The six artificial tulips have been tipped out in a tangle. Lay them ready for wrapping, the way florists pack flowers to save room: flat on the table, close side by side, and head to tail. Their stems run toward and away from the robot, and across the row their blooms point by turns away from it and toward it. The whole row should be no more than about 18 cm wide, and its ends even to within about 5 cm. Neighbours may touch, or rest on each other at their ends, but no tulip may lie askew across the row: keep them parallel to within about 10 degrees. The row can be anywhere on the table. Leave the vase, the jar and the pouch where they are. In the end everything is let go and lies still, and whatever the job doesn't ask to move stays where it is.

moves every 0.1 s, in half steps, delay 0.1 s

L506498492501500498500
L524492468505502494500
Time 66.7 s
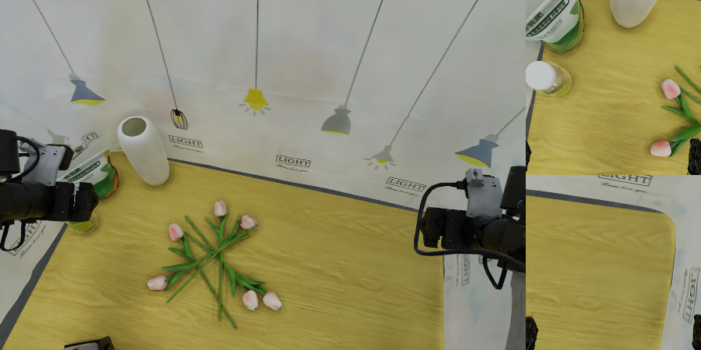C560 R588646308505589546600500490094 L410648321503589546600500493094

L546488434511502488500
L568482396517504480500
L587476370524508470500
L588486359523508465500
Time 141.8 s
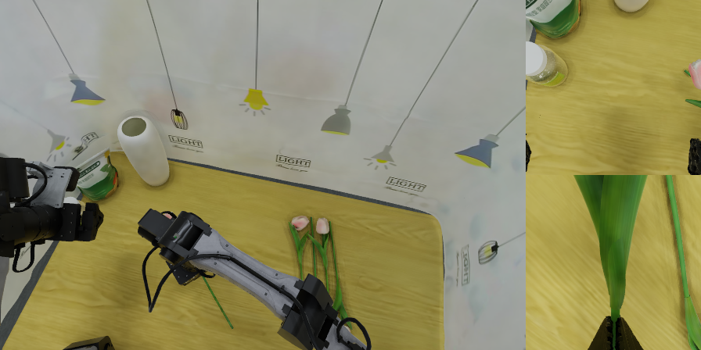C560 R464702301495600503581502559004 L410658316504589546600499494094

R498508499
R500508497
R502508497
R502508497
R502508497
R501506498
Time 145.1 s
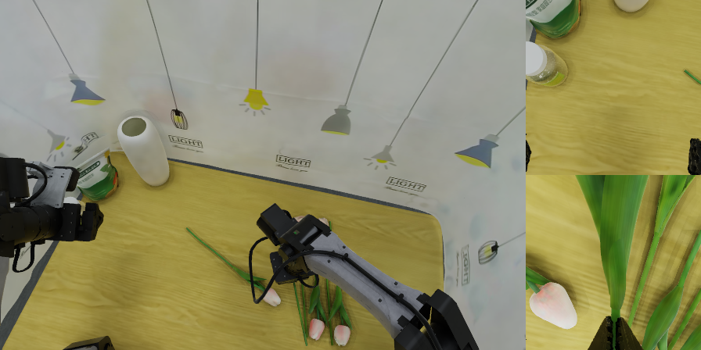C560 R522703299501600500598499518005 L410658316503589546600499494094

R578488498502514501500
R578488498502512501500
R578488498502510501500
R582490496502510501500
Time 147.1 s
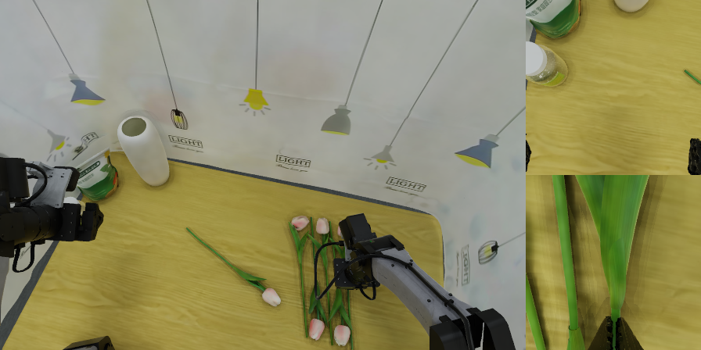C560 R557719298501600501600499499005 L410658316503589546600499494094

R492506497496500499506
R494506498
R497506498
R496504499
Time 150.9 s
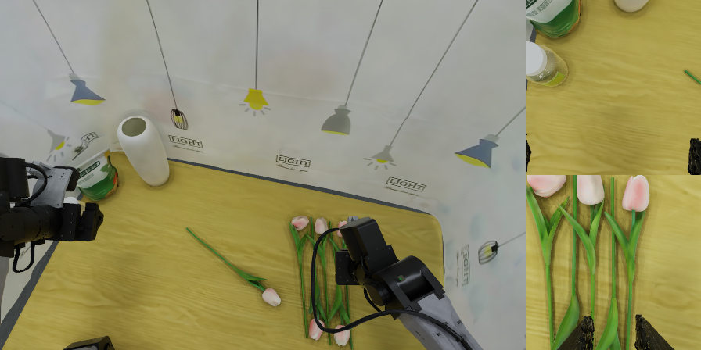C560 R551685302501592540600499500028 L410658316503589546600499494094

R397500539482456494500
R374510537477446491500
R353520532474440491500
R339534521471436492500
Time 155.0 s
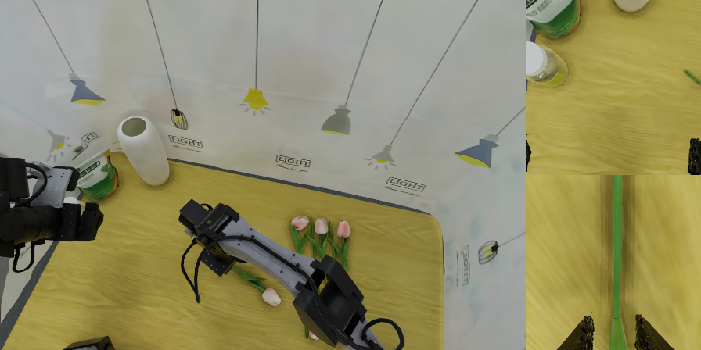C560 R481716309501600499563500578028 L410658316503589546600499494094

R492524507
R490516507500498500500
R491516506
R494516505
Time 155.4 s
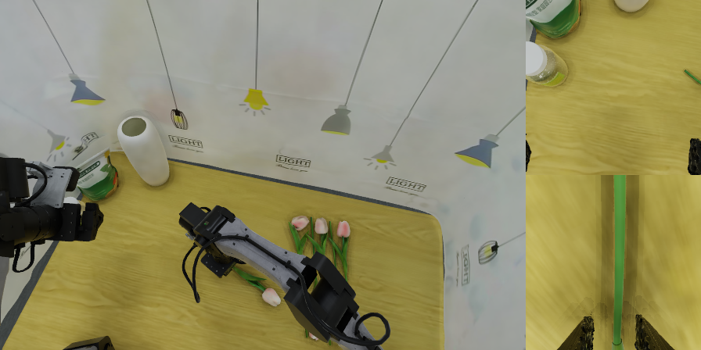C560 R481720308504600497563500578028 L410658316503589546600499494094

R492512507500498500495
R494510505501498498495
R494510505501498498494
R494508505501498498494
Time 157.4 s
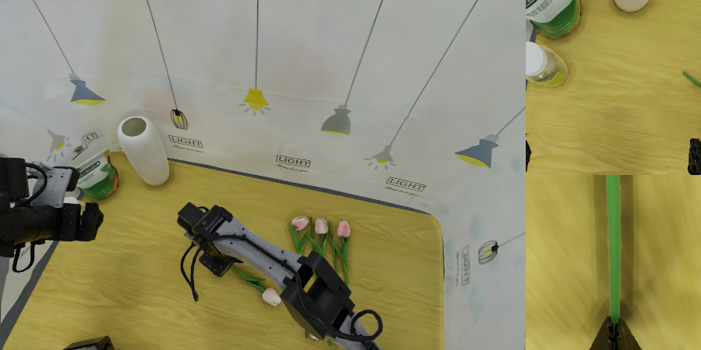C560 R479722310503600497562500579003 L410658316503589546600499494094

R504382498
R499360502504500505500
R504392501
R515436493
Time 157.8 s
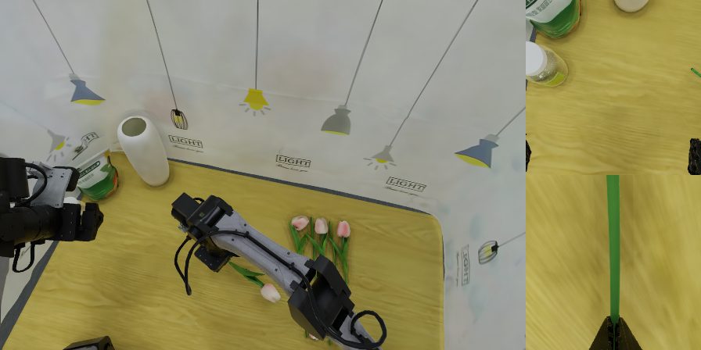C560 R477708310501600498561500579004 L410658316503589546600499494094

R520472490
R511478495
R504478501
R502478504
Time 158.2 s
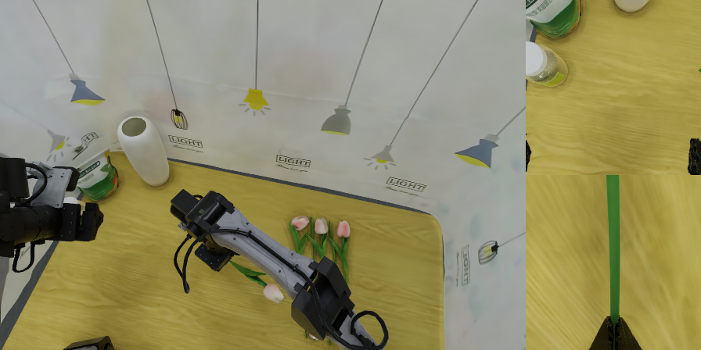C560 R479705309504600496561500579004 L410658316503589546600499494094

R499478504504502505500
R498478506504502505500
R498480506504502505500
R498480506504502505500
R498482503504500505500
R496486502
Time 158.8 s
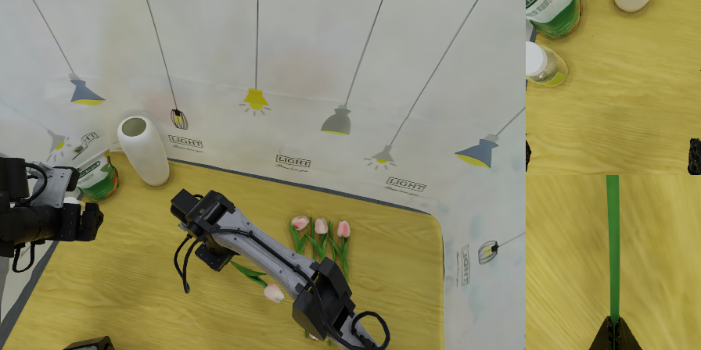C560 R479704309503600497561500579004 L410658316503589546600499494094

R497496500
R499504502
R499508502
R499506502
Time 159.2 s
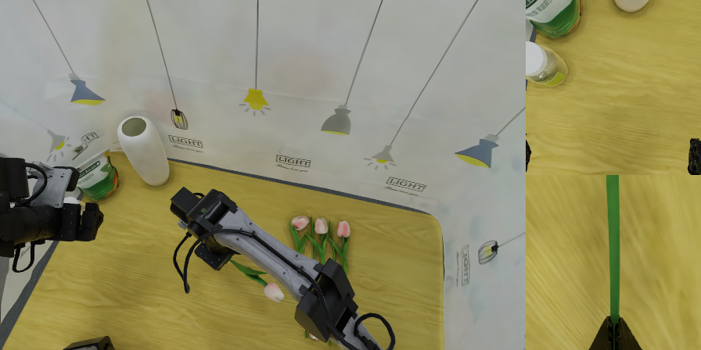C560 R479702309502600498561500579004 L410658316503589546600499494094

R497508500
R499506502
R497506500
R499506502
R497506500
R499506502
R514506501500516500500
R532506501500534500500
R546504499500548500500
R548488505505558504500
R543478512508562506500
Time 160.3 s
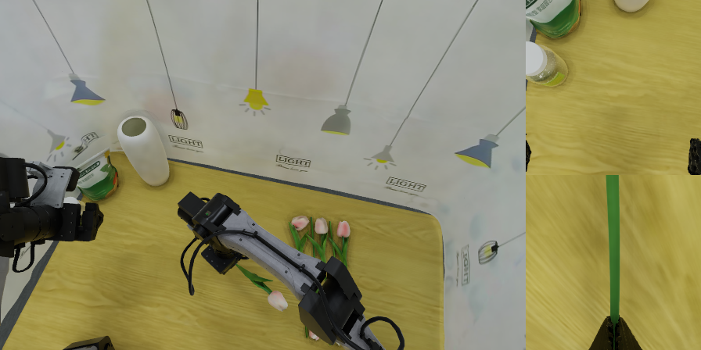C560 R485705307506600495570500571004 L410658316503589546600499494094

R542480511507564508500
R542488506506564505500
R546494504505564504500
R546494504504564505500
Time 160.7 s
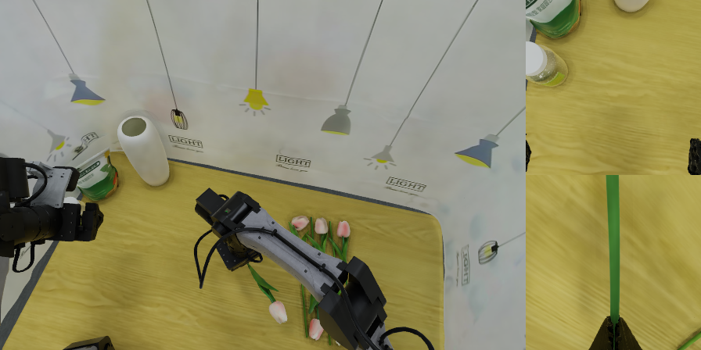C560 R493703307504600496587498549004 L410658316503589546600499494094

R545492506504564505500
R545490506504566505500
R545490503504566505500
R550492499504560505500
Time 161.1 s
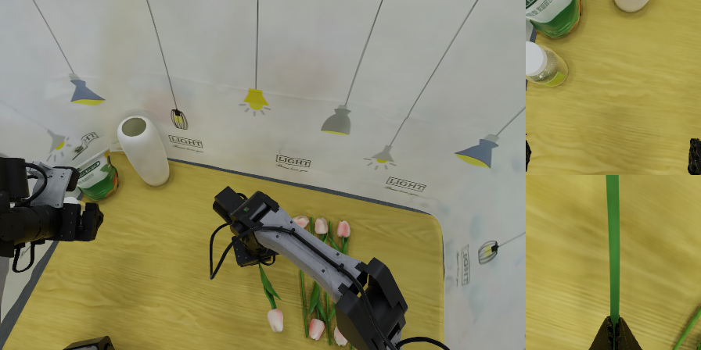C560 R500703308503600496597498525004 L410658316503589546600499494094

R553494499502554504500
R564502500502538504500
R572510500502524504500
R563532499502514504500
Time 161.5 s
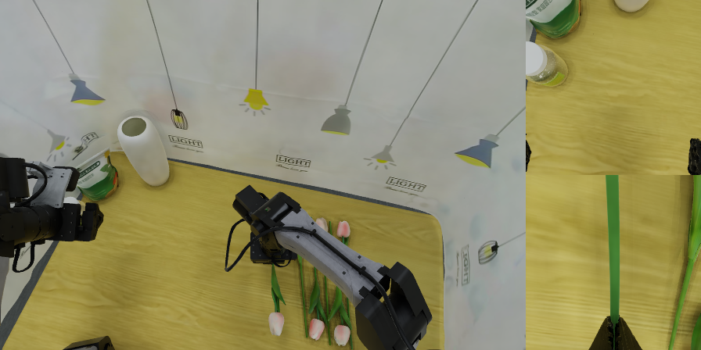C560 R509703308503600497600497501004 L410658316503589546600499494094

R546550501504508505500
R520570503504502505500
R506580505504500505500
R500568510505500506500
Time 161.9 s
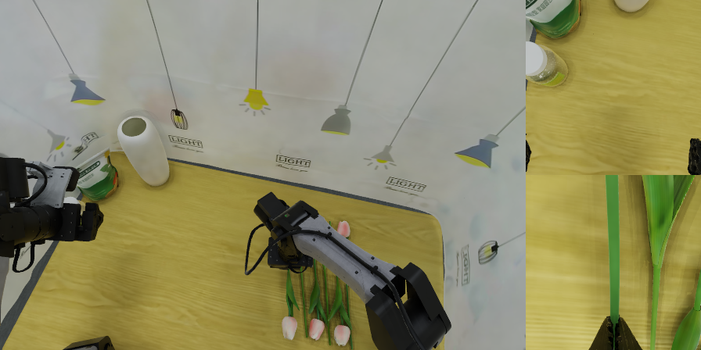C560 R519710306504600495600496494004 L410658316503589546600499494094

R502560511504500505500
R515548506
R526540502
R530532497
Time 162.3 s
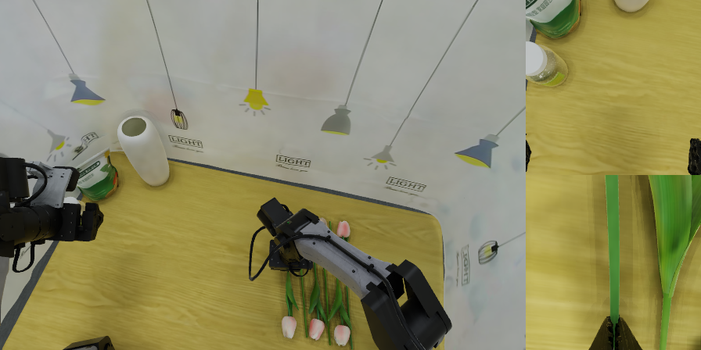C560 R519716308501600499600499494004 L410658316503589546600499494094

R524522495
R515514496
R512510494
R509508494499500502514
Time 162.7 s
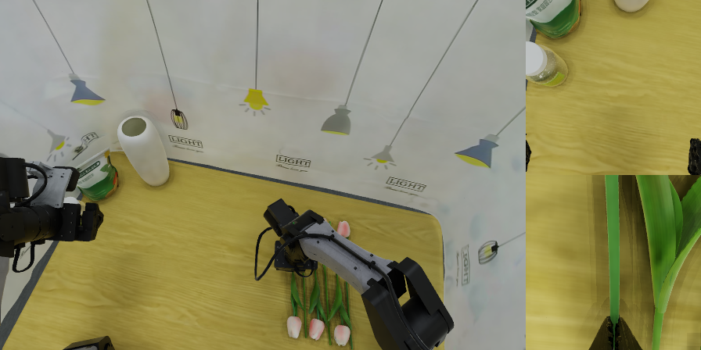C560 R523719308501600499600499494004 L410658316503589546600499494094

R508508493499500502507
R508506493
R506504495
R505504496
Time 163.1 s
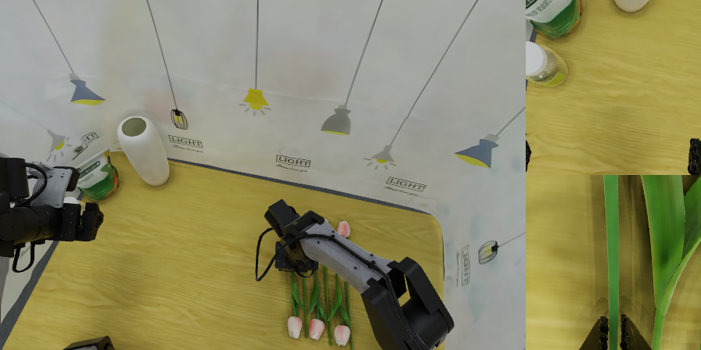C560 R523720307502600498600498495011 L410658316503589546600499494094

R504500498
hold
R498496499
hold
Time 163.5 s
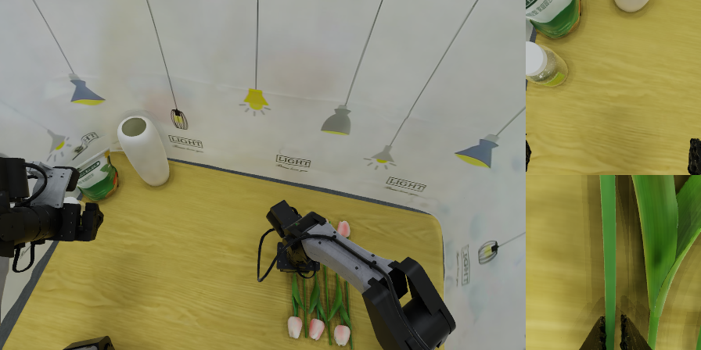C560 R524720307501600498600498494011 L410658316503589546600499494094

R498486499502500504500
R498472499505500506500
R499440502516500512500
R500414503524500515500
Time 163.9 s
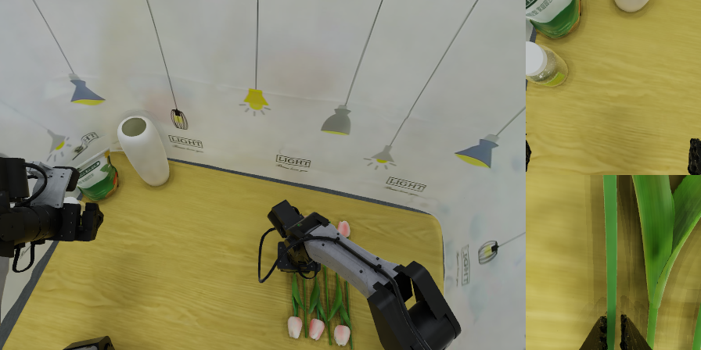C560 R524718307499600501600501494011 L410658316503589546600499494094

R513396492528502516513
R525388483528502513513
R537406470521502505515
R546426464514502498508
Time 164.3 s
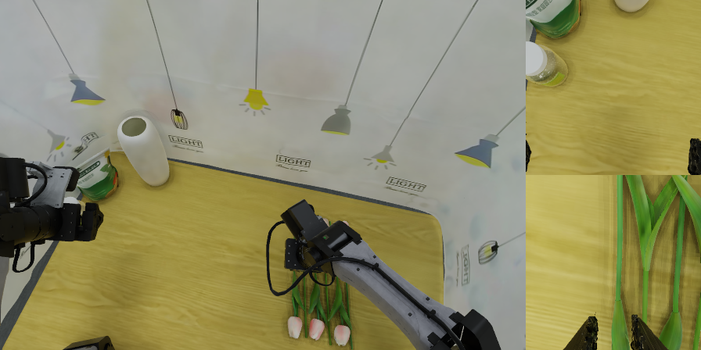C560 R525699307487597518599514496025 L410658316503589546600499494094

R551444460509502491512
R557450460507504488508
R560446462508504486512
R562442463511504485509
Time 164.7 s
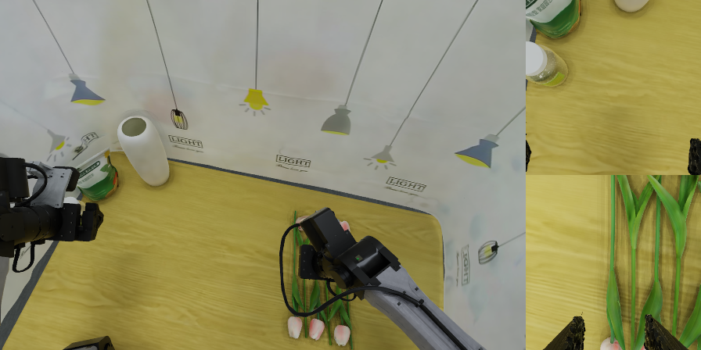C560 R530687301483595526598518497040 L410658316503589546600499494094

R560438465511504485513
R558434468512504487508
R557428472514504488512
R555422476518506489509
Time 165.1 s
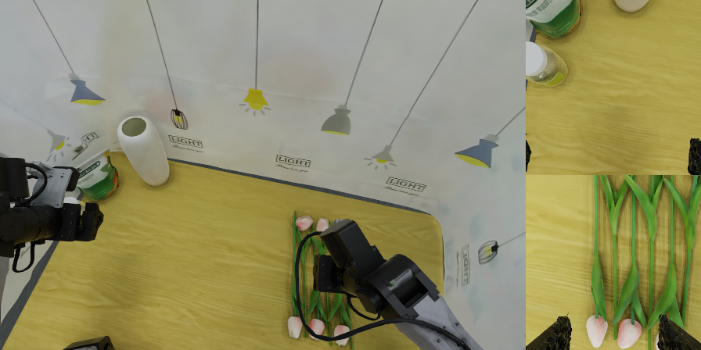C560 R537677294485594531599517497056 L410658316503589546600499494094

R555420476518506489513
R554422473517504487508
R554422473515504489512
R557424472515504489508
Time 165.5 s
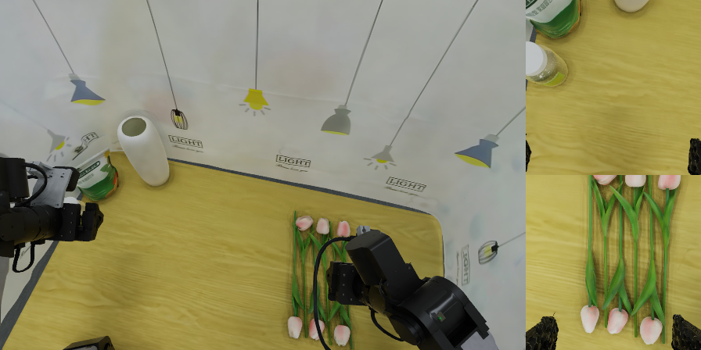C560 R543665289485590540598517498072 L410658316503589546600499494094

R557424472515506489512
R556424471517506487509
R554424473517504487513
R556424471517504487508
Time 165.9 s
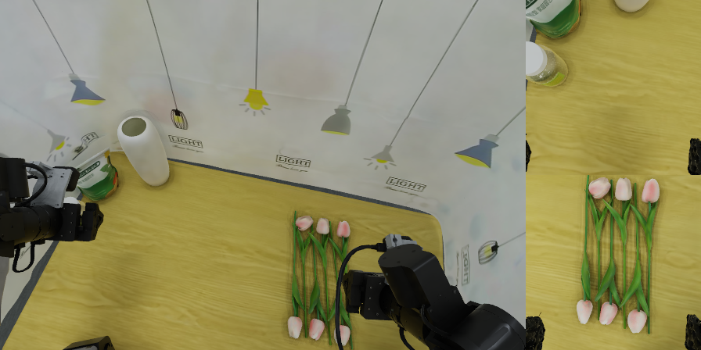C560 R550653284486587548598517498088 L410658316503589546600499494094

R543448482511504488500
R530472492505504489500
R519492501501504488500
R514492508501504491500
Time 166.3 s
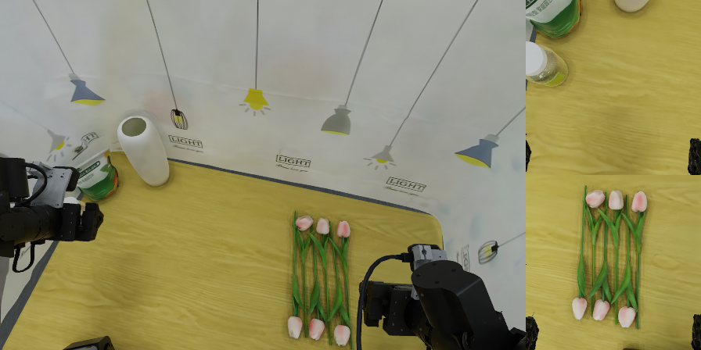C560 R555646279486584552599517499093 L410658316503589546600499494094

R512488511503504492500
R509488511505504494500
R506490512505504494500
R503496510501504496500
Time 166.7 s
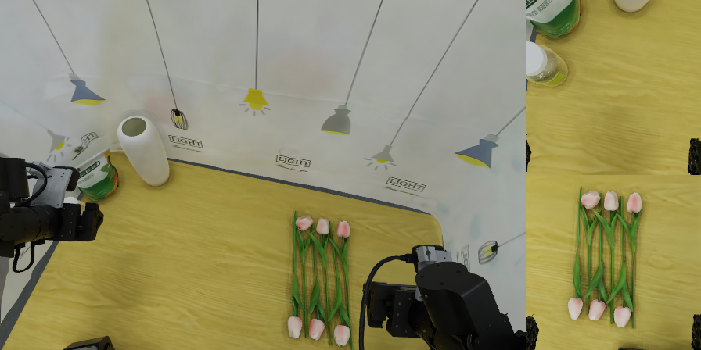C560 R556645279489584553599515498093 L410658316503589546600499494094

R501498508
R499498504
hold
hold
